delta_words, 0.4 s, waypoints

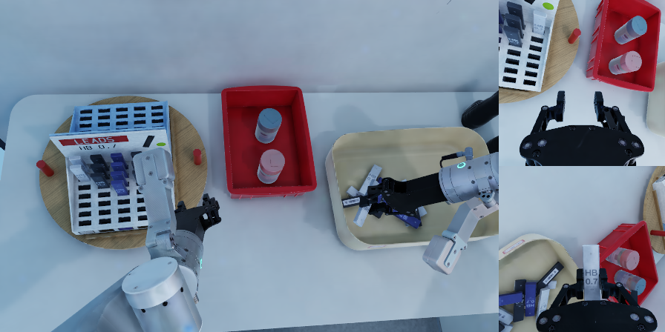R 285 694 201, -59 81 -1, -77 -56 32, 19. L -26 659 180, 7 77 64, 93 -28 24, 35. Camera 868, 9 93 36, 100 -10 0

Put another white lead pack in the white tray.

R left 46 down 5 near 19 cw 14 tipleft 22 close 13 L right 70 near 15 tipaway 1 ccw 4 tipright 8 open 1
